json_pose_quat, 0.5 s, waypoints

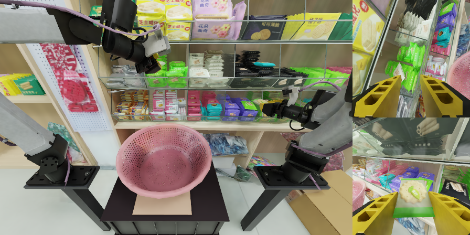R 272 -424 157, 88 46 -11, 46 -89 -3, 54. L 256 74 346, 78 -51 -37, -56 -29 -78, 34. Camera -251 -1 428, 83 0 -55, 0 -100 0
{"right": {"position": [0.272, -0.424, 0.157], "rotation": [0.169, -0.728, -0.165, -0.644], "gripper": 0.054}, "left": {"position": [0.256, 0.074, 0.346], "rotation": [0.114, -0.587, 0.585, -0.547], "gripper": 0.034}}

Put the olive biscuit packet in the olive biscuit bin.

{"right": {"position": [0.288, -0.509, 0.156], "rotation": [0.079, -0.747, -0.069, -0.657], "gripper": 0.052}, "left": {"position": [0.280, 0.083, 0.362], "rotation": [0.262, -0.594, 0.579, -0.493], "gripper": 0.033}}
